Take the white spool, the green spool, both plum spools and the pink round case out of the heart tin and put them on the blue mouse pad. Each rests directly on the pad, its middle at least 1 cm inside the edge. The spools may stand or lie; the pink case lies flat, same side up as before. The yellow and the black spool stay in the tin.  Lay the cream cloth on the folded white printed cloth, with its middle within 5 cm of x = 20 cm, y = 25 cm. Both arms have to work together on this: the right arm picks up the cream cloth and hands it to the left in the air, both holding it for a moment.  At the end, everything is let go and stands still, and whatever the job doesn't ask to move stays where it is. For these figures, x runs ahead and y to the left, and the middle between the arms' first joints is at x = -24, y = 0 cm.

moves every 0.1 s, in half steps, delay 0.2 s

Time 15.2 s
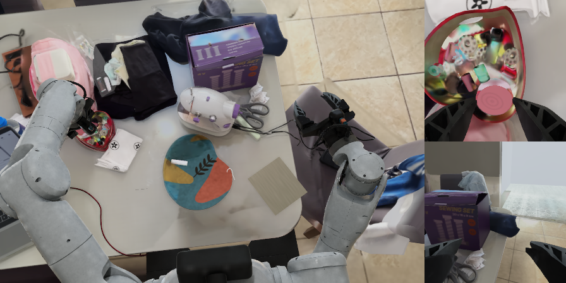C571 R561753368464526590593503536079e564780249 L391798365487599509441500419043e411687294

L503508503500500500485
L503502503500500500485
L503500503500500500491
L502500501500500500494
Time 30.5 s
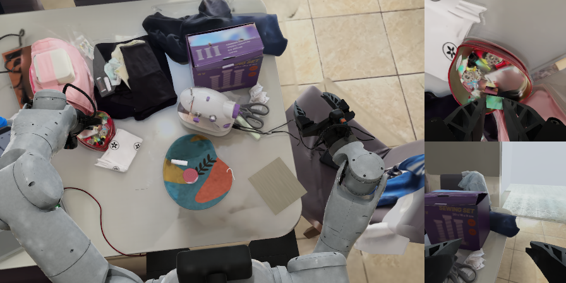C571 R561753368464526590593503536079e564780249 L402788359499597524400500497017e415670286

L564500463500488500490
L564502463500488500504
L564502461500488500500
L564502461500488500500
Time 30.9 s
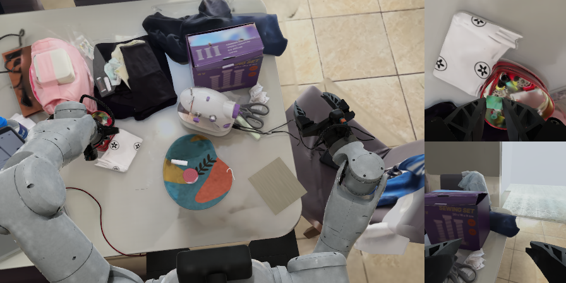C571 R561753368464526590593503536079e564780249 L413788352497597524401500488017e418664284

L564504461500488500490
L564504463500488500504
L564502461500488500500
L562502462500488500500
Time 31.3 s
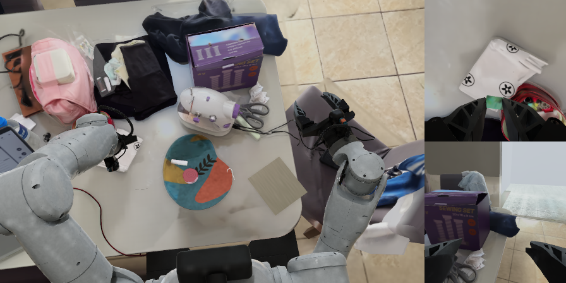C571 R561753368464526590593503536079e564780249 L426789344494597524403500477016e423660283

L564502463500488500500
L564502463500488500490
L564504463500490500490
L564504463500490500504
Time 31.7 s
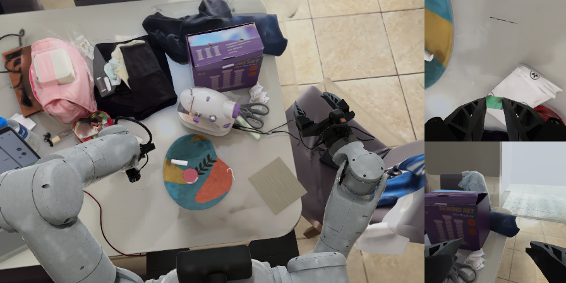C571 R561753368464526590593503536079e564780249 L440790336492597523406500466016e429658283

L564504461500488500500
L564502463500488500500
L564508463500488500500
L564514463500486500500
